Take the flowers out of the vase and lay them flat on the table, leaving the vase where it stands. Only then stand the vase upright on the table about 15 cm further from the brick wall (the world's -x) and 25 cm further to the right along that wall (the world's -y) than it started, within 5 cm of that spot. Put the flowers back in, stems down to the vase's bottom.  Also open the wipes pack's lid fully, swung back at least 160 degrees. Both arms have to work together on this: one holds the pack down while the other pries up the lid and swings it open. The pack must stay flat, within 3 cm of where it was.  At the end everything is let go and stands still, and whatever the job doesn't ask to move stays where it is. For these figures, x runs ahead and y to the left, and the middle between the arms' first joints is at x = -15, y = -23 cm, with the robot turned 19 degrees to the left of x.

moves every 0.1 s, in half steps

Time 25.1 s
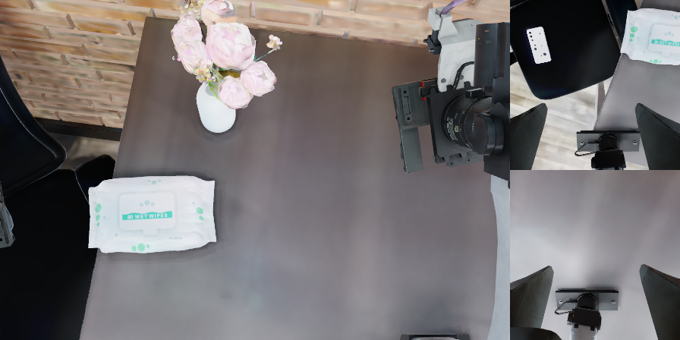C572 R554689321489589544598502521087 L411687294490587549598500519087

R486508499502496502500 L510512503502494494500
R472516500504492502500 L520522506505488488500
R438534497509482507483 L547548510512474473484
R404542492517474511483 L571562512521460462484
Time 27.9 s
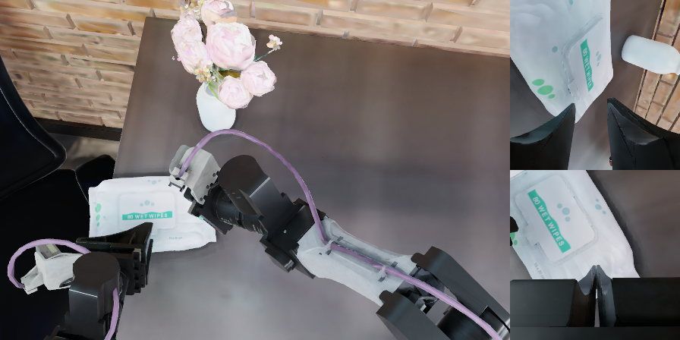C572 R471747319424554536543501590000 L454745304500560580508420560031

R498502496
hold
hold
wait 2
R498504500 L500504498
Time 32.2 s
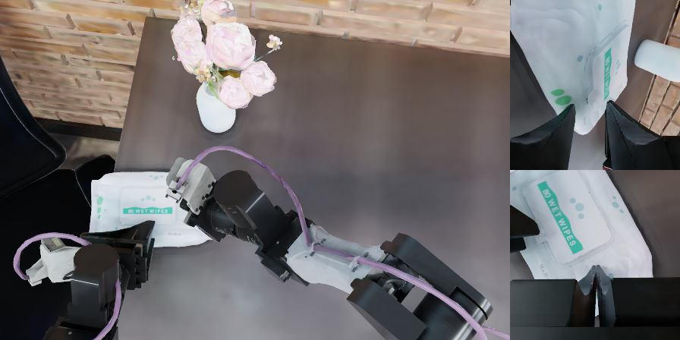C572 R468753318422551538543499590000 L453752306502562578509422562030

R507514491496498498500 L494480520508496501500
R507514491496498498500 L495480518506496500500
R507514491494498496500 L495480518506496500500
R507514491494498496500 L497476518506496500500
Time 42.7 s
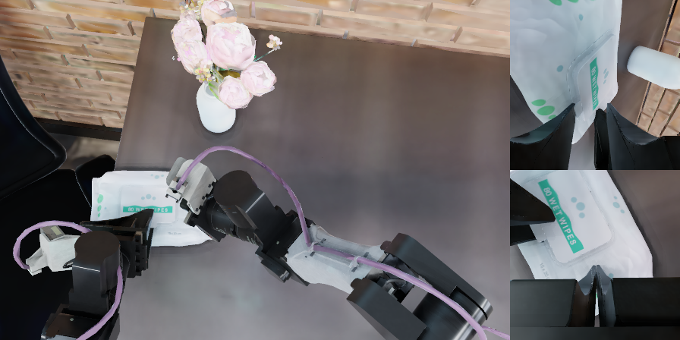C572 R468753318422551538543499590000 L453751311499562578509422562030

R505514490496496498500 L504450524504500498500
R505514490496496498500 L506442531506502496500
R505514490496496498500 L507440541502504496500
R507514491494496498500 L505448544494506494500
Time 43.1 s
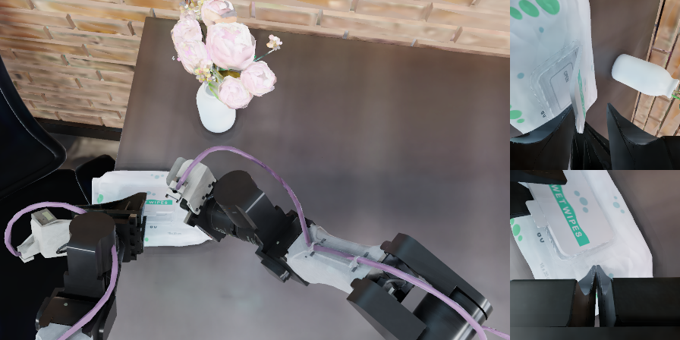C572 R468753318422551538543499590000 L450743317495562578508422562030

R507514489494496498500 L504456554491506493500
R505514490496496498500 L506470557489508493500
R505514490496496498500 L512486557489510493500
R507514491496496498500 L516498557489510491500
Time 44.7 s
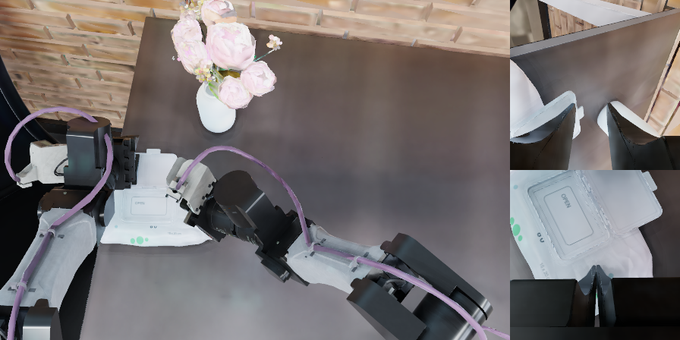C572 R468753318422551538543499590000 L445751341491577563505437577030

R505514490494496498500 L524506496499510490500
R507514489494496498500 L524506496499510490500
R505514490496496498500 L522504496499508490500
R505514490496496498500 L518504497499506492500
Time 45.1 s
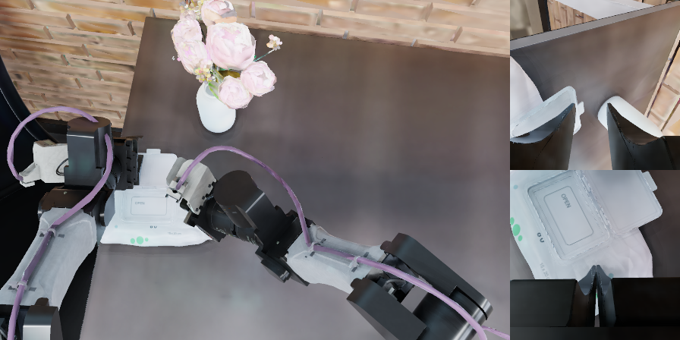C572 R468753318422551538543499590000 L447751341495577563505437577030

R505514490496496498500 L512504497498504496500
R507514491494496498500 L506504498
R505514490496496498500
R505514490496496498500
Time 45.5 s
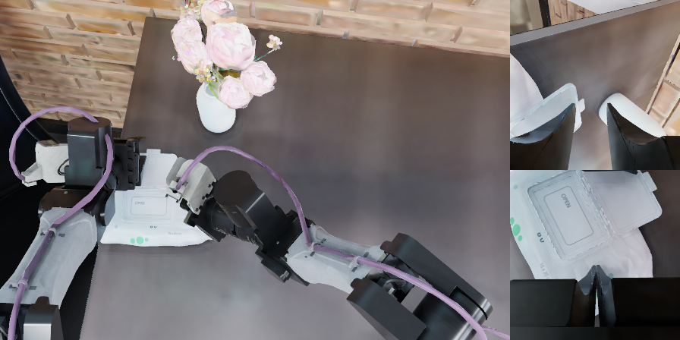C572 R468753318422551538543499590000 L448751341497578563505437578030

R505514490496496498500
R507514489494496498500
R509502489494496498500 L500490500
R511488487496496498500 L500482500
R521456484496496498500 L504458504514512505500
R529424484 L505436510527524510500
R556408502500502502500 L507434511537534515500
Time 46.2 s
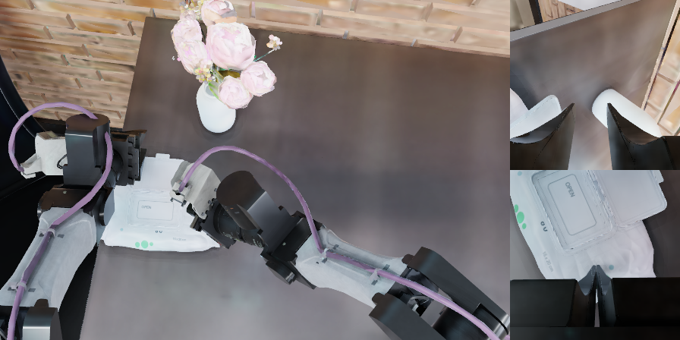C572 R475753313428561534544502590000 L449746344499572570511431571030

R573396522503504508500 L504450498535536517500
R600388554511510513500 L503476488530538520500
R617390565515512515500 L503488486530540520500
R630406554515512513500 L507484489538546523500
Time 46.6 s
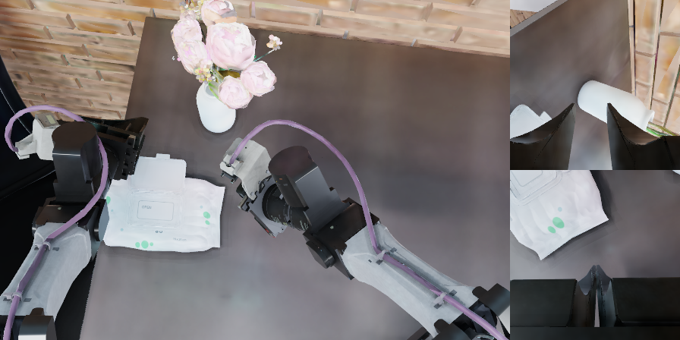C572 R497748318436567538556506583000 L449740347508554584529418550030

R635416541513512513500 L509482491542550525500
R637420521511514513500 L513490487542554527500
R637420513511516515500 L517502487538556529500
R637424495509522517500 L519516485536556529500
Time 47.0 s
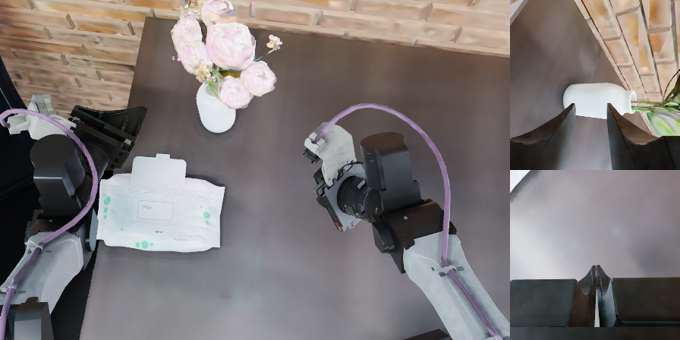C572 R526745318445572542571514569000 L450733350524529593548414515030

R635428487509528519500 L523518486536556529500
R627430472506536523500 L527514486538556527504
R623432464504542524500 L529510486538556527500
R610430459504552528500 L531502492542558527507
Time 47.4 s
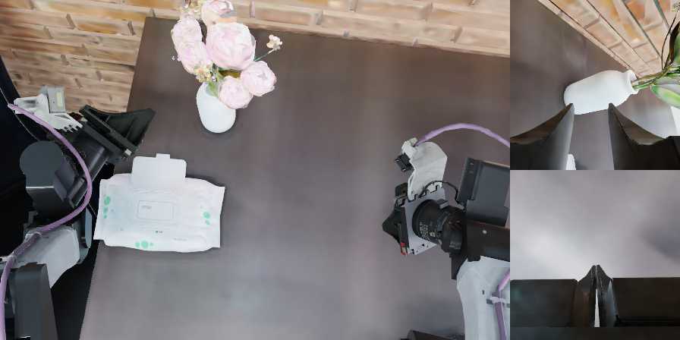C572 R550743306452576544587533537000 L453734351545513589559421481034

R603424462504558528500 L532486501550560528505
R588412473508562529500 L536474507556560528508
R584410481510562525500 L538474505554560530506
R574412484512564527500 L538478503552560528510
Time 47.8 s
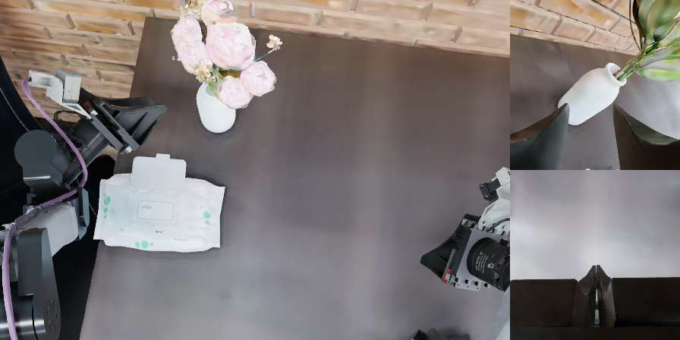C572 R562737293455574550582556490000 L458730355568496573558441443044

R572416484510566527500 L536478505554558528507
R565418489512560521500 L536480503552556528510
R563424491513554515500 L536484503550556528507
R554438500516540501500 L534484501546552526509
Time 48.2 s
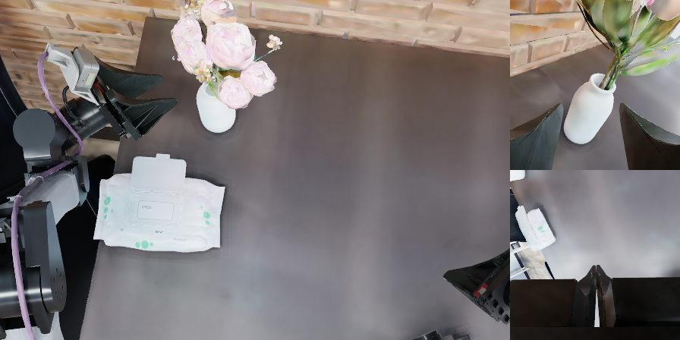C572 R568729286458569559556571457000 L463725358586488549544470415056

R548450506517526491500 L532490499538548523505
R537460513517514483500 L525498494527536518505
R533466517518506479500 L521502492515528513500
R531470518518504477500 L517504489506518506500
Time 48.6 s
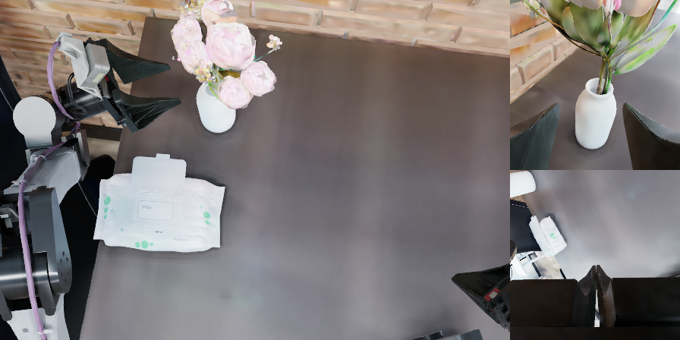C572 R570727285459568561549573452000 L465724359594489532531491405062

R529470518518502477500 L513504493500510502500
R529470518518502477500 L508506495494506500500
R529470518518502477500 L508504499494504500500
R521476516516502479500 L508500499
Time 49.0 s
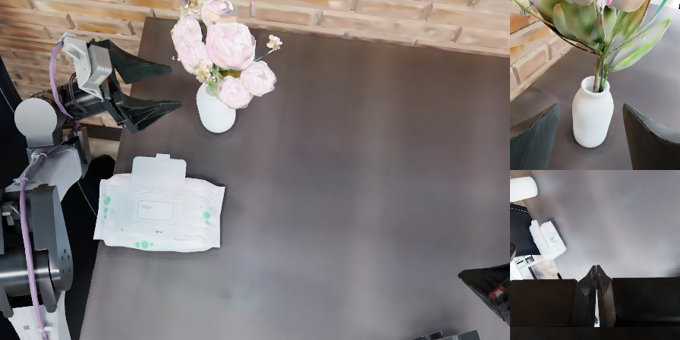C572 R572725286463567564552572455000 L465724358595490529528491404062

R513484511511502485500 L508500501
R508492507507500491500 L506500500
R506498502
hold
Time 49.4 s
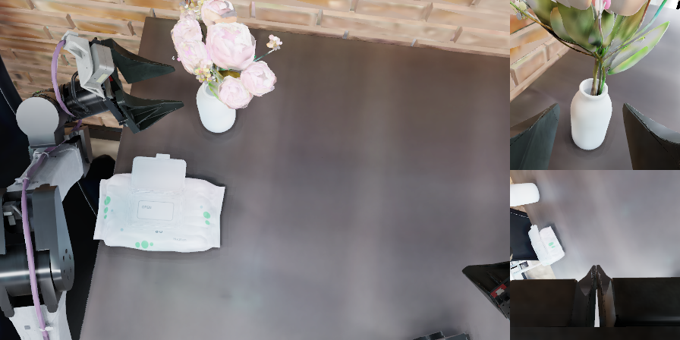C572 R573723287466566567555572457000 L466724358596490528527491404062

hold
hold
hold
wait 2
L506502500500500500495
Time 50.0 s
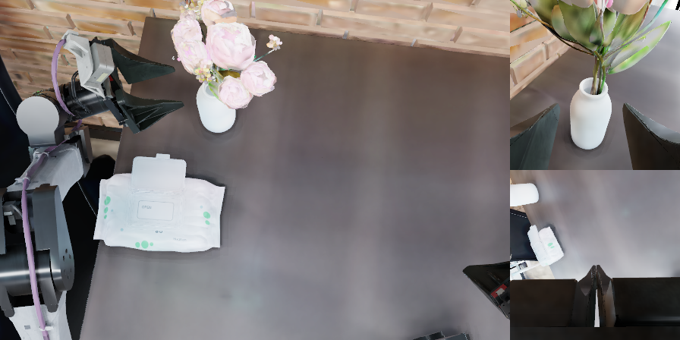C572 R573723288466566567556571458000 L466724358596490528527489404061

L510504501500500500495
L526506502502500500482
L536508503504498500485
L544508503506498500479
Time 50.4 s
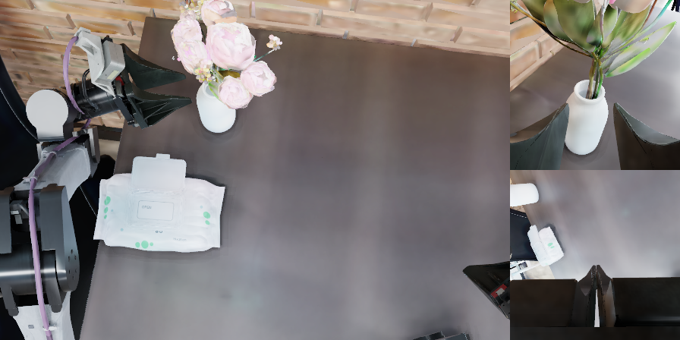C572 R573723288466566567556571458000 L471726358596491526525486404041

L546508504508496501487
L540504507508494501490
L533500509508494499500
L529496508510494499500
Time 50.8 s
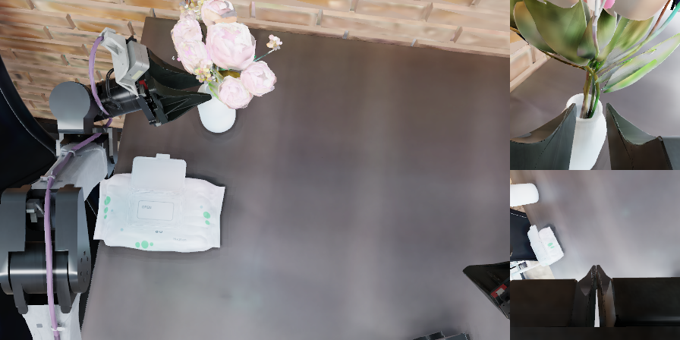C572 R573723288466566567556571458000 L479727359596491525524487404029

L527496510508494501500
L525496512506494500500
L525494512508494501500
L522496506506496500500
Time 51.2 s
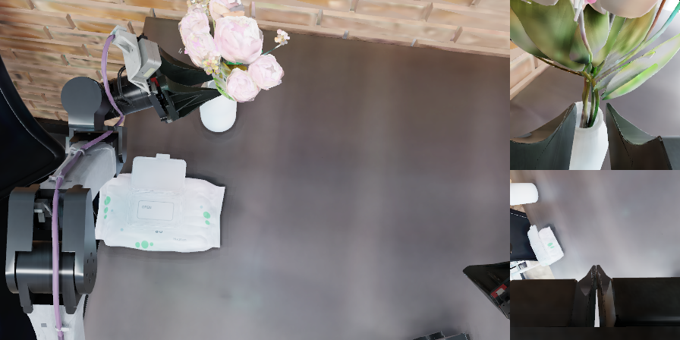C572 R573723288466566567556571458000 L482727361596490527526487404028

L518496503
L510498501
L504498498
L502500498
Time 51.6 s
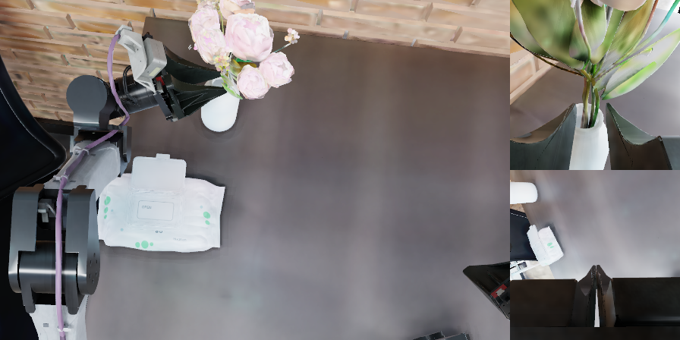C572 R573723287466566567556571457000 L484727362595490528527489404028

hold
L502500496
L502500496
L502500496
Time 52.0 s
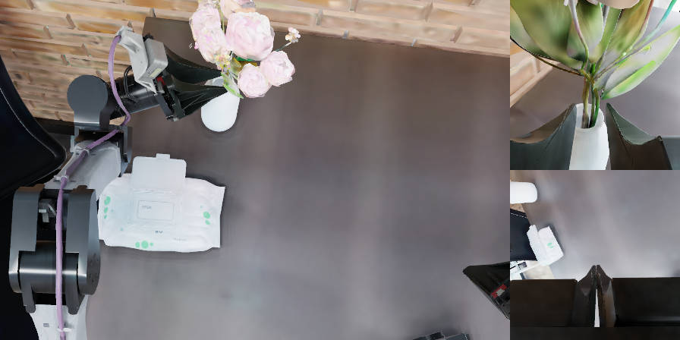C572 R573723287466566567556571457000 L484727362595490528527490404028

L500500496
L500500496
L500500494
L500500494
L500500496
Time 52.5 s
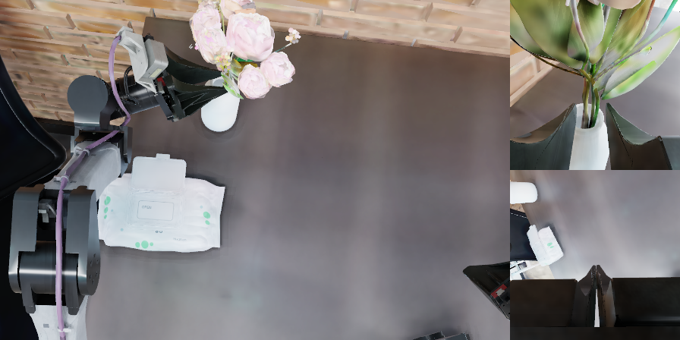C572 R573723287466566567556571457000 L484727362595490529528490404028

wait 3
L498500498
L498500498
L492500495
L488500495
L482500497
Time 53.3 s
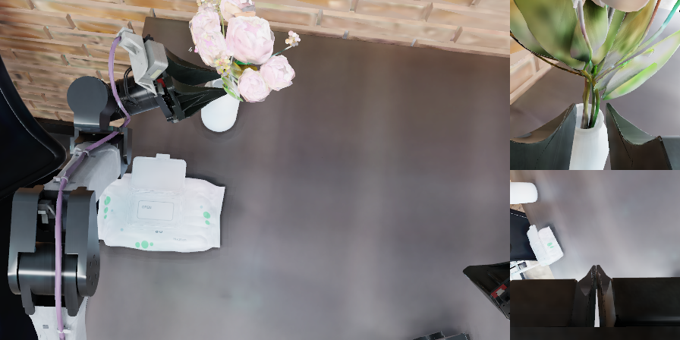C572 R573723287466566567556571457000 L484727361595490529528490404028

L478500496
L478500494
L478500494
L478500496
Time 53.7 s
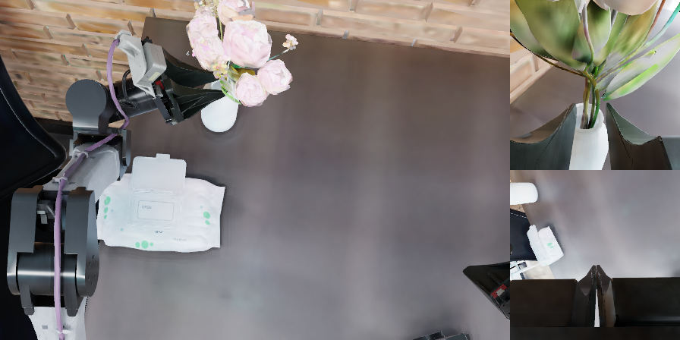C572 R573723287466566567556571457000 L483727360595490528527490404028

L480498498
L482498499
L486498499
L486498499
L486498499
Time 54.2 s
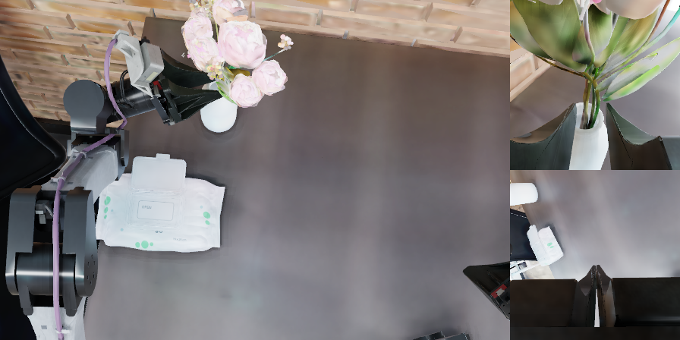C572 R573723287466566567556571457000 L483727360595490528527489404028

L486498499
L488496501
L492496501
L494496504
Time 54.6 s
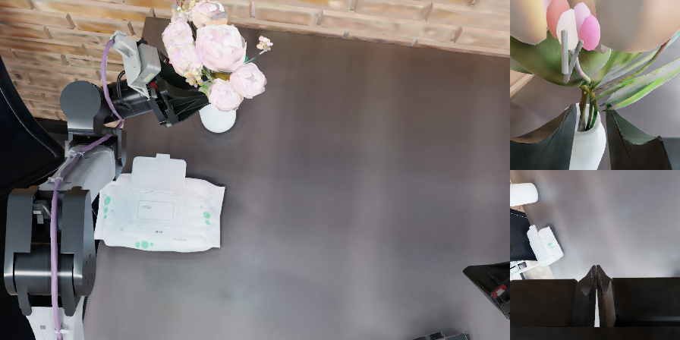C572 R573723287466566567556571457000 L482727359596491527526489404028

L496496504
L496496506
L498496506
L498496504
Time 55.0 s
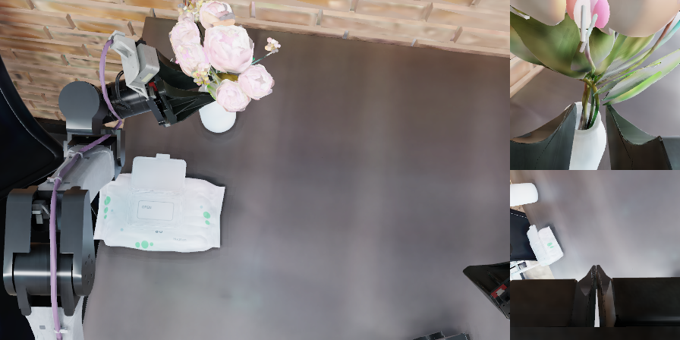C572 R573723287466566567556571457000 L481727359596491527526489404028

L500496504
L500496504
L500496504
L500496504
L500498504
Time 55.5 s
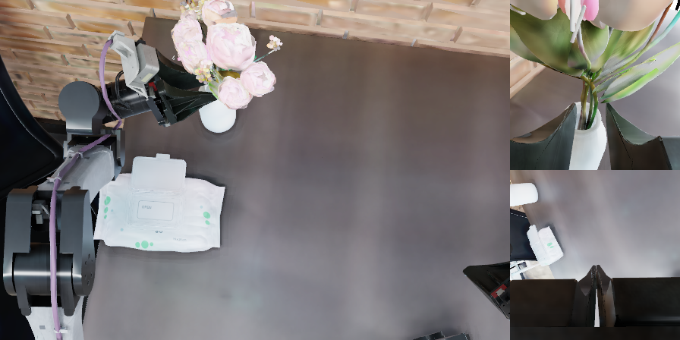C572 R573723287466566567556571457000 L481727359596491527526489404028

L500498504
hold
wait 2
L500498502502504502500
L502498500504508504500
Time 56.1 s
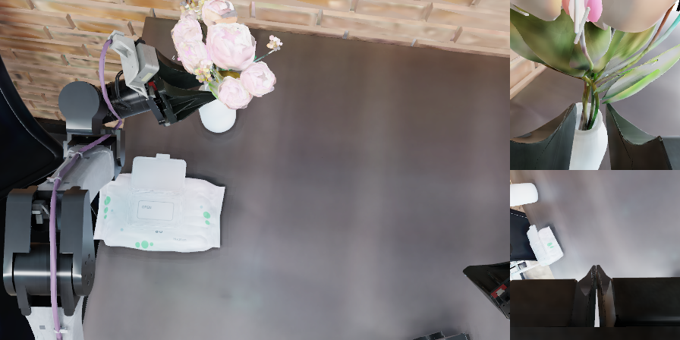C572 R573723287466566567556571457000 L481727360596490527526489404028

L502500500506514506500
L504506498507520511500
L504514496505522512500
L504524494505524512500
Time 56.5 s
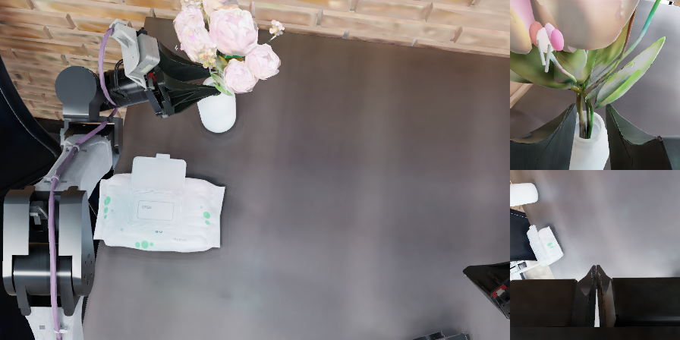C572 R573723287466566567556571457000 L481724360598493521520493402028

L508528495507522511500
L510530495505522510500
L514530495503516508500
L520524496506512506500
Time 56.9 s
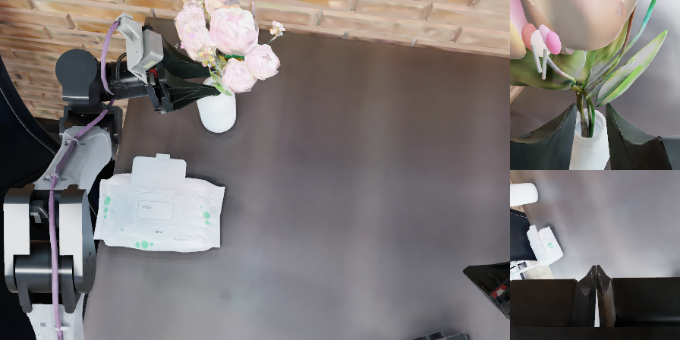C572 R573723287466566567556571457000 L482725361599497514514493401028

L521522494506510502500
L518514495508508503500
L516514495502508502500
L517518493500508502500
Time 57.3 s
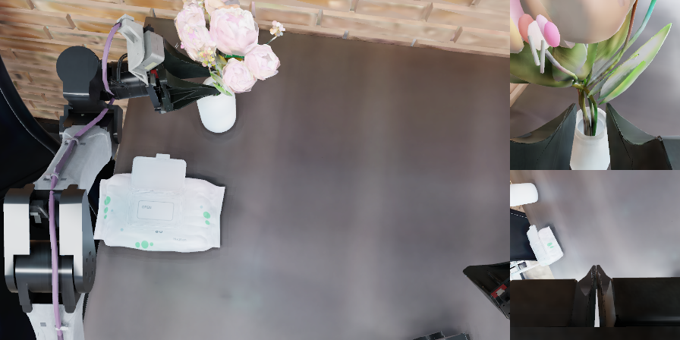C572 R573723287466566567556571457000 L482726361599497514514496401028

L517514493502508502500
L517514493500508500500
L515514493500506500500
L508514495
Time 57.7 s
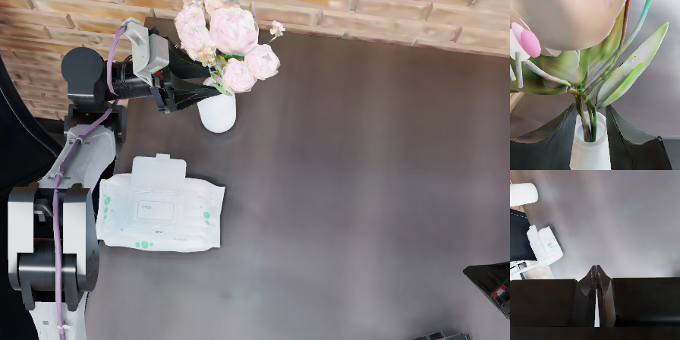C572 R573723287466566567556571457000 L483726361599497512512499401028

L502510496494502502500
L500506498
hold
L500496500
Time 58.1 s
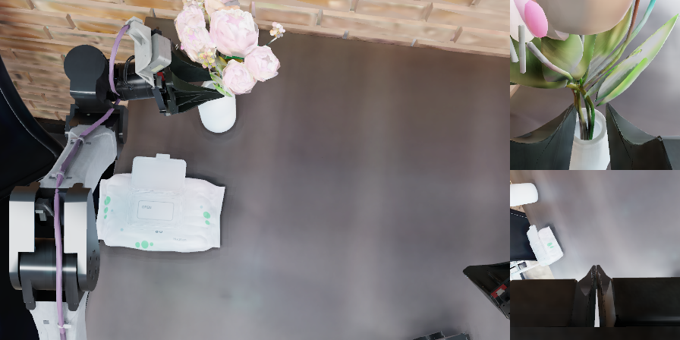C572 R573723287466566567556571457000 L484728360599498511511495401028

L500496500
L500496500
L500496500
L500496500
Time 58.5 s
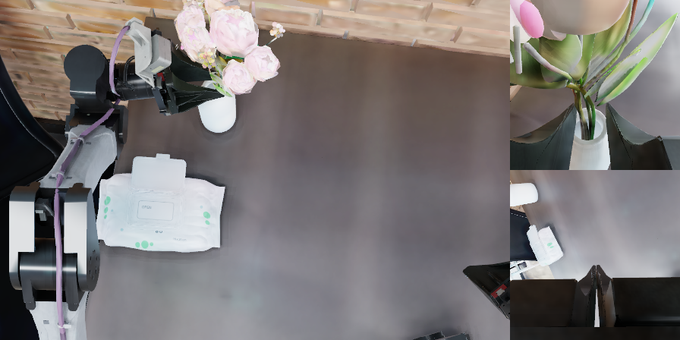C572 R573723287466566567556571457000 L484728360599498511511496401028

L500496500
L500496500
L500496500
L500496500500500498472
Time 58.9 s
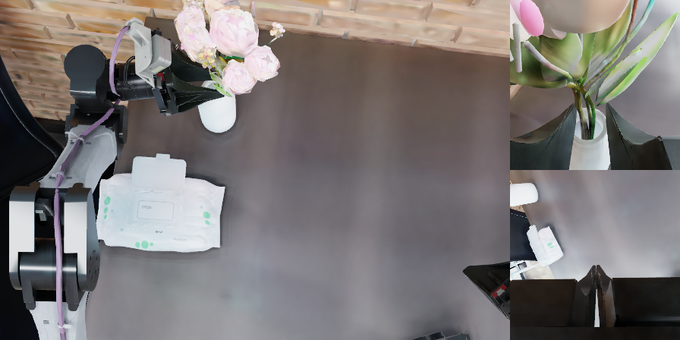C572 R573723287466566567556571457000 L484728361599498511511497401021

L500496500500500498472
L500500498496500500488
L498504502494498500490
L498502502500498500490
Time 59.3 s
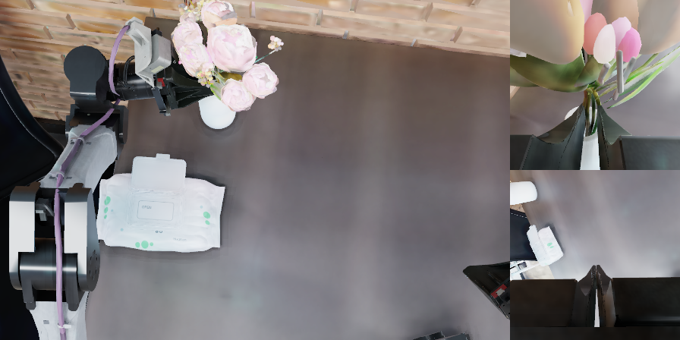C572 R573723287466566567556571457000 L484728360599498510510496401011

L498500502502498500490
L498494502500498498490
L496488504498500496490
L492474505491500493490
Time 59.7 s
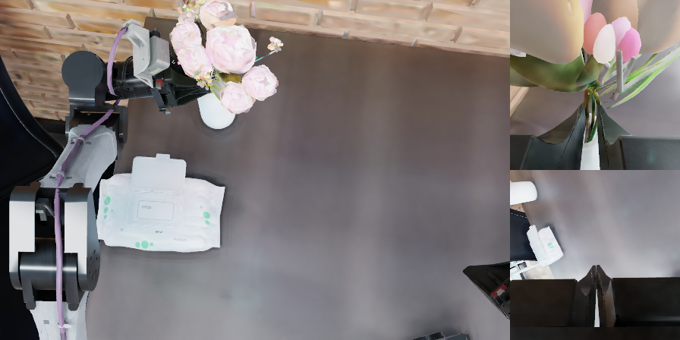C572 R573723287466566567556571457000 L484724360599496510510502401011

L489472507479500490490
L490460505473500490490
L492450503467500489490
L496424502473500492490
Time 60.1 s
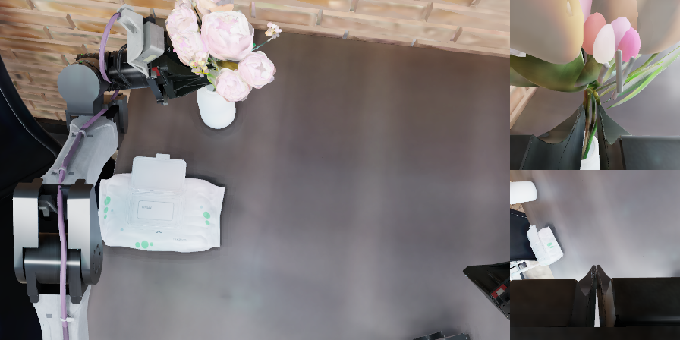C572 R573723287466566567556571457000 L484716360599493508508497400011

L502404500479498492490
L506384496486496495490
L509352493498496496490
L507316491514494497490
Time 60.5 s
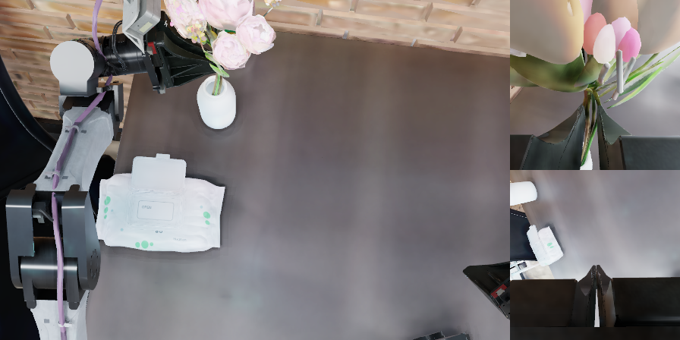C572 R573723287466566567556571457000 L484706361599493510508479403011

L509306489520494500490
L528364478507490509490
L544424471499486518490
L563484465506482531490
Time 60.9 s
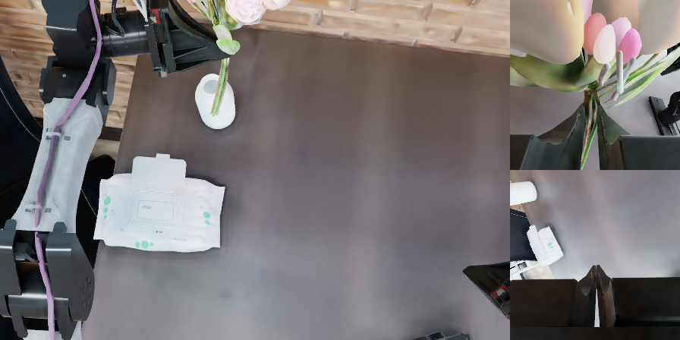C572 R573723287466566567556571457000 L489693356599503514513453413011

L570516471513480539490
L572532476508478545490
L568538479498478546490
L564538479488476545490
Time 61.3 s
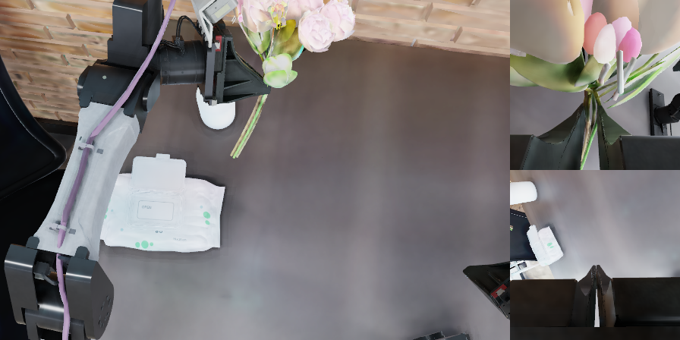C572 R573723287466566567556571457000 L503705348594529518532444423011

L560538481483476543490
L554554482475474542490
L551572484467472540490
L549610488455470541490
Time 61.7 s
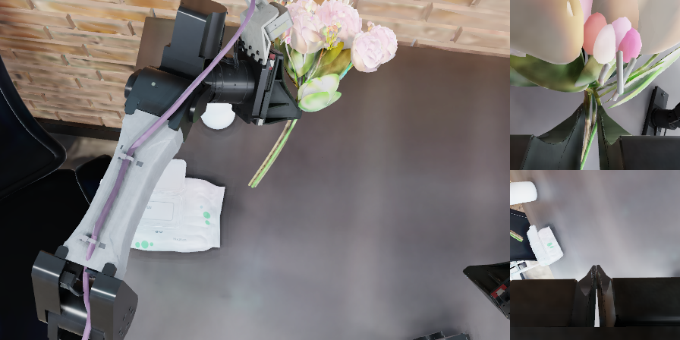C572 R573723287466566567556571457000 L513713342583552520551443436011

L547644488447468542490
L541660489447470542490
L535658489449470538490
L524636496464476527490
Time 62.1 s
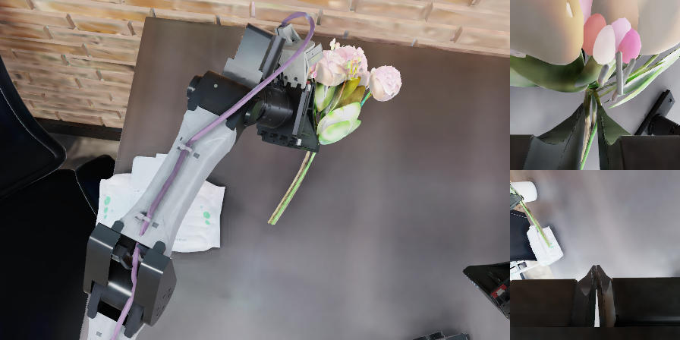C572 R573723287466566567556571457000 L521739337567574510571441462011

L516616499476482518490
L508586503487488509490
L502572502494492506490
L496562494492496503490
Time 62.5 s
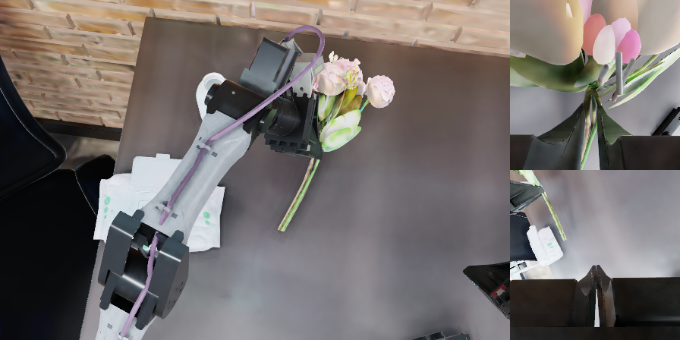C572 R573723287466566567556571457000 L522750339562577511576443469011

L497558488490498505490
L497546488492500503490
L499540490494500502490
L499534488494500502490
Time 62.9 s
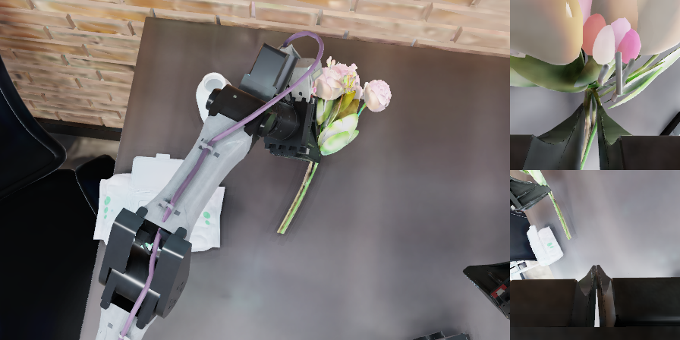C572 R573723287466566567556571457000 L522754339562578511577443470011

L499528488492500501490
L499524488494502502490
L499520490494502502490
L499520490494502502490
L499520490494502502490
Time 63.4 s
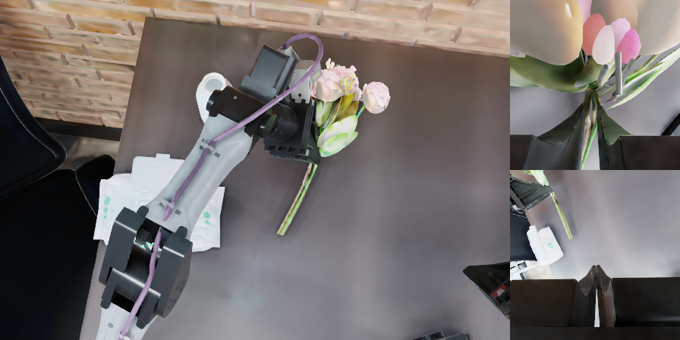C572 R573723287466566567556571457000 L522755339561578511577443471011

L499518490
L501510492
L500504494
L502500494
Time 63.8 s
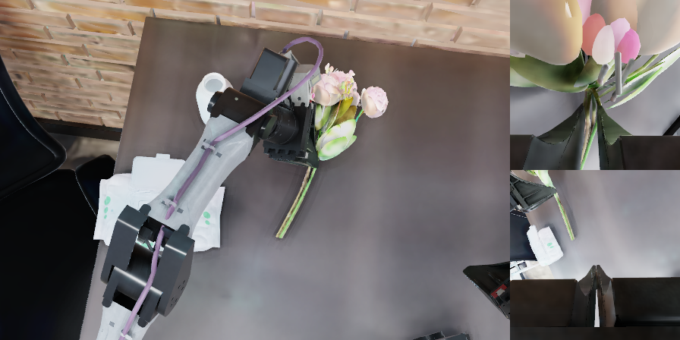C572 R573723287466566567556571457000 L522757338561579509578444472011

L502498498
hold
hold
hold
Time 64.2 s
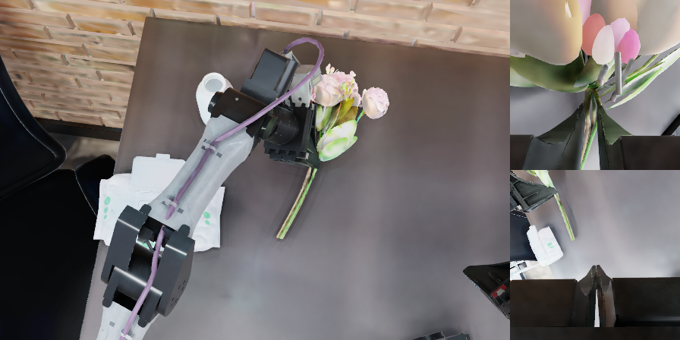C572 R573723287466566567556571457000 L522757338561579508577443472011

hold
L500498500502500500522
L500498502502500500522
L500498500500500500518
